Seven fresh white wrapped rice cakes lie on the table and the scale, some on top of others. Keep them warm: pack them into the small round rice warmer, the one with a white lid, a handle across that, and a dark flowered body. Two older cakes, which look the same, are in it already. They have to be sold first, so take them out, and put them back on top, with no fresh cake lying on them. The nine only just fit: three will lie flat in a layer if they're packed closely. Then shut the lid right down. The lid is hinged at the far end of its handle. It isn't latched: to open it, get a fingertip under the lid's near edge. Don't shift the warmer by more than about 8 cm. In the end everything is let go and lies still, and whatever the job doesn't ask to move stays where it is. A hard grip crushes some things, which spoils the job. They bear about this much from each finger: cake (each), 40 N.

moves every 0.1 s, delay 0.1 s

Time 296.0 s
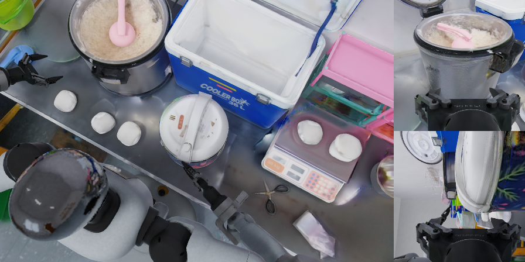C575 R487795301432504573503600497102e568715210 L378781387564558550562499421102e310748262

R499498506
R499498505
R499499505
R500499506
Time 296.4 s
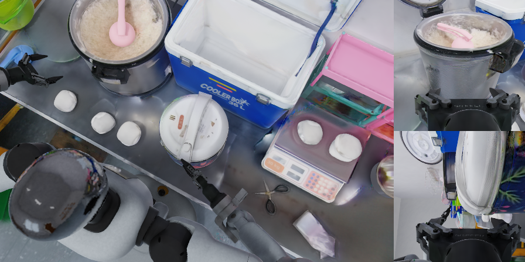C575 R487795303432504573503600498102e568717207 L378781387564558550562499421102e310748262

R501499506
R501500504
R502501504
R502501505
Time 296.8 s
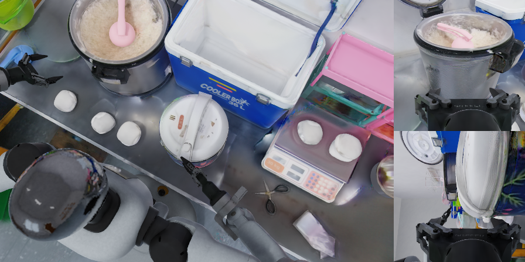C575 R486794305432503573502600498102e567719206 L378781387564558550562499421102e310748262

R502500506
R502500504
R502501502
R502501501
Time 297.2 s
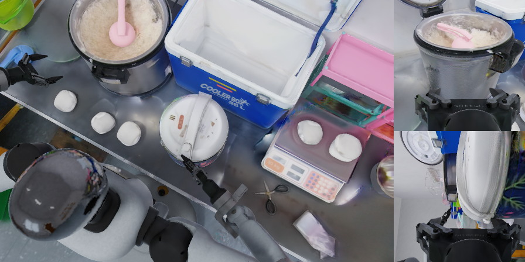C575 R487794306432503573502600498102e567720204 L378781387564558550562499421102e310748262

hold
hold
R501494501
R501488501
R499479501
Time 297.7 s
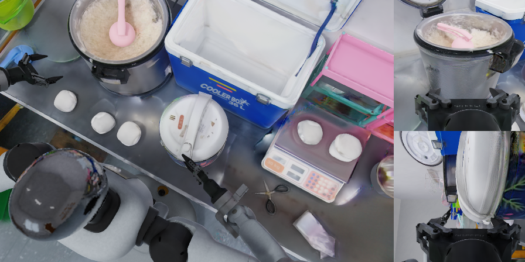C575 R488794307432504574503600497102e567718206 L378781387564558550562499421102e310748262

R499472502
R499468504
R500467505
R499483502
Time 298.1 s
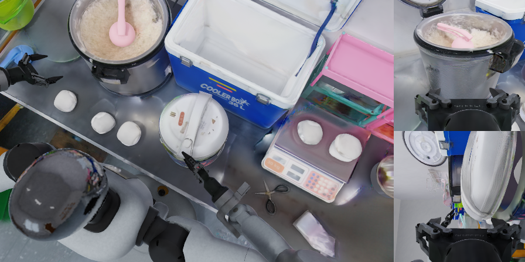C575 R488785307432505573503600496103e567706213 L378781387564558550562499421102e310748262

R498501499
R498511497
R500515498
R503509505
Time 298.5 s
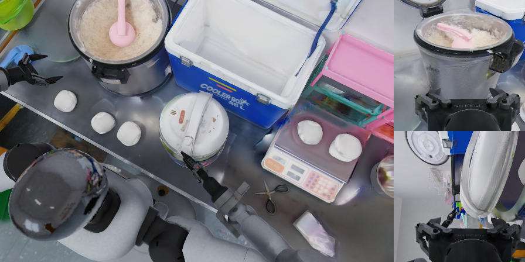C575 R487785307432503573503600498102e567706213 L378781387564558550562499421102e310748262

R506503512
R507500515
R507500515
R505479514504502499500
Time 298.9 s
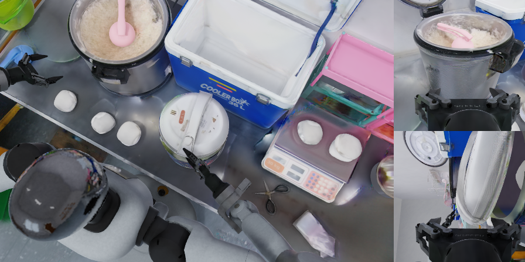C575 R489786311432503573503600498102e567709211 L378781387564558550562499421102e310748262

R503458513508504498500
R500447512509504497500
R502444514510504498500
R504446518511503497500
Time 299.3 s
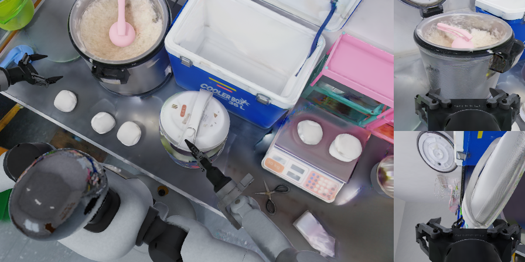C575 R492772317437500577506600506103e565700212 L378781387564558550562499421102e310748262

R506447521511503497500
R508449526511503497500
R510452529512504497500
R512458534512504497500e503516488
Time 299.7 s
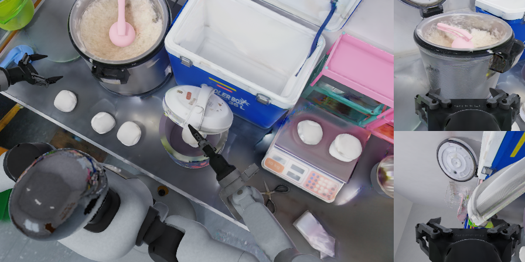C575 R495754326441492580511598518103e561693211 L378781387564558550562499421102e310748262

R515461538511504497500e508527490
R514472531509504497500
R511483522506503498500
R508491516504502499500
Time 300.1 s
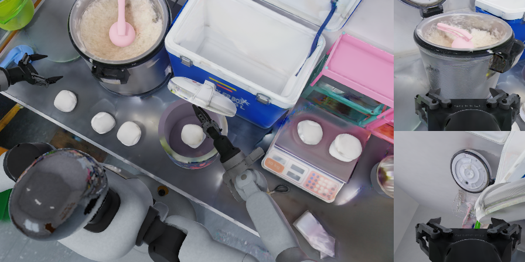C575 R500742339444485582516594529103e563699209 L378781387564558550562499421102e310748262

R508493513503502499500e506516499
R508495511503502499500e505517496
R508495509503502500500
R507496508502502499500
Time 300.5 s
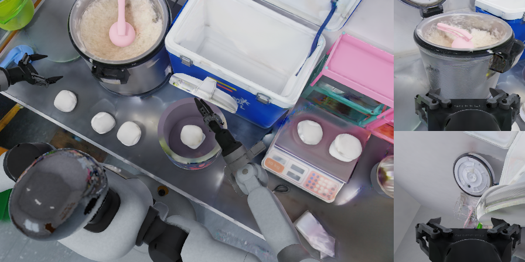C575 R501740343445482582517593532103e565704210 L378781387564558550562499421102e310748262

R506496507
R506496507e502509498
R505496507502502499500e503512497
R506496507502502500500
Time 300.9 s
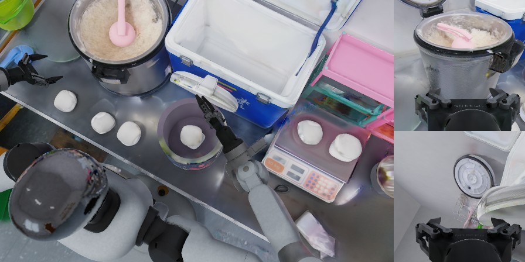C575 R502739345446482582518593532103e566705210 L378781387564558550562499421102e310748262

R505497505
R504498503
R503498502e501505497
R503499502e500505497
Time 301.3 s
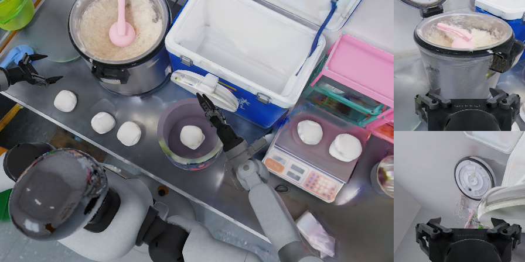C575 R503739346446481582519593533103e567707211 L378781387564558550562499421102e310748262

R503499501
hold
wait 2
R500500500501500499500e500501499
R496500499501499497500e500499501
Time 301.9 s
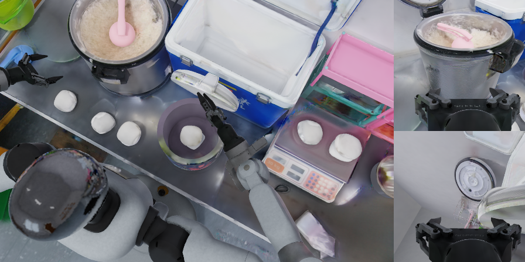C575 R503739347447481582519592534103e567707210 L378781387564558550562499421102e310748262

R490501498502497494500e500496504
R482503496503494490500e500493507
R475505494503492488500e500490510
R471508492504491486500e500488512
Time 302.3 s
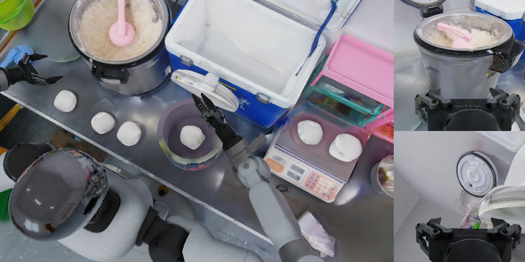C575 R498739346439485578529587539102e567705213 L378781387564558550562499421102e310748262

R468511489504489483500e499486514
R466514487505487481500e499484515
R465516485506485478500e498483518
R465521483507484477500e497481520
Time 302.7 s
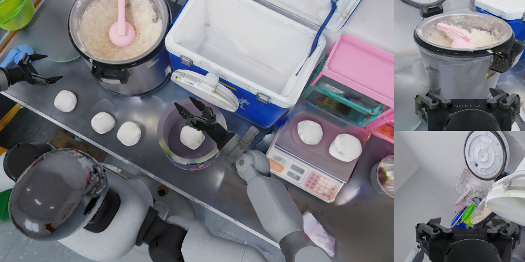C575 R487744342426496568542576550102e566700218 L378781387564558550562499421102e310748262

R467525481508483476500e496480522
R469528478508482475500e495480523
R472532477509480474500e494480524
R476534476510479474500e493480526
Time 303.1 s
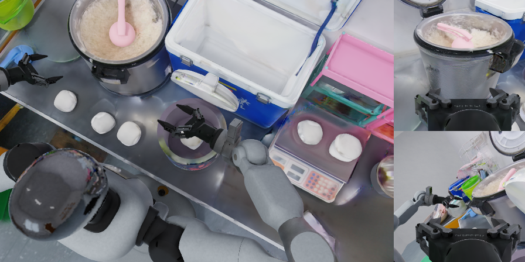C575 R475754334414518548550551570102e565692226 L378781387564558550562499421102e310748262

R482538476509478474500e491480527
R488540475509477473500e490480528
R494540477510476473500e488480528
R500539479511475474500e487480529
